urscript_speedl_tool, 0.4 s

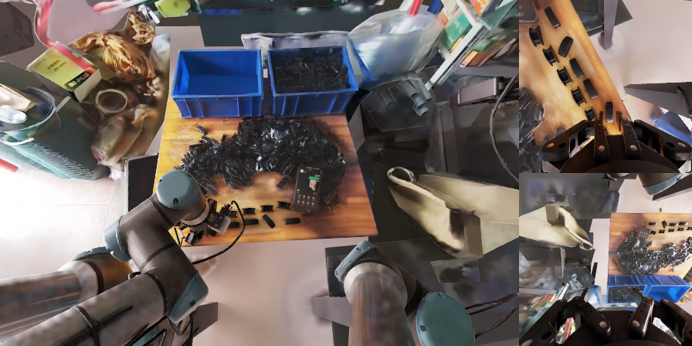R 416 332 326, -3 87 49, -100 0 -6, 88. L -148 727 182, 0 100 0, -41 0 -91, 30. Camera 768, 2 89 46, 100 -2 0

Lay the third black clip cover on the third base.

speedl(in_tool([0.000, 0.000, 0.000, 0.00, 0.00, 0.00]), a=5) # right
rq_move(0) # right
speedl(in_tool([0.000, 0.000, 0.037, 0.00, 0.00, 0.01]), a=5) # left
rq_move(168) # left
